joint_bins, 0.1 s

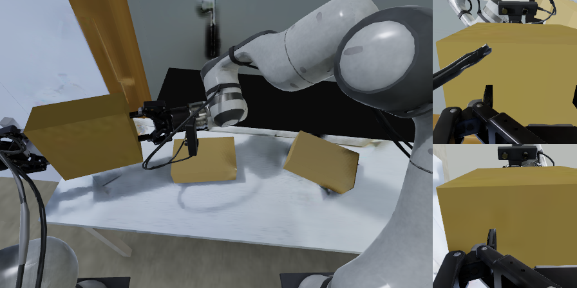R joints 2 37 31 -114 91 112 -51, 431 217 218, -25 97 -1, 11 4 99, 88. L joints 28 25 28 -131 -62 67 68, 367 420 219, 33 -94 0, -11 -4 -99, 88. Camera -6 3 711, 61 -5 -79, -2 -100 4

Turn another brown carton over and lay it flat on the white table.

128 125 130 124 135 133 138 253 127 125 131 123 126 133 114 255
